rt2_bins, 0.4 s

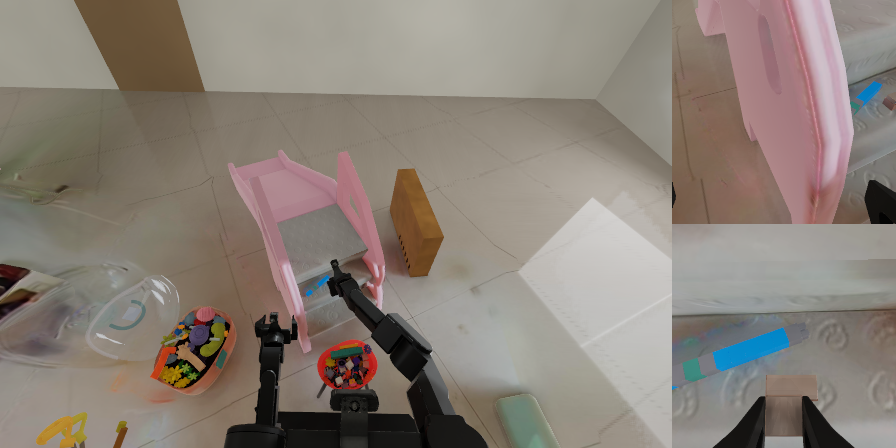R 646 34 405, 63 30 -71, 43 -90 0, 19. L 449 238 467, 93 2 -36, 1 -100 -3, 99. Camera -53 45 1550, 67 -1 -75, 0 -100 1

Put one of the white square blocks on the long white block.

0 140 132 110 128 129 128 239 128 128 128 128 128 128 2
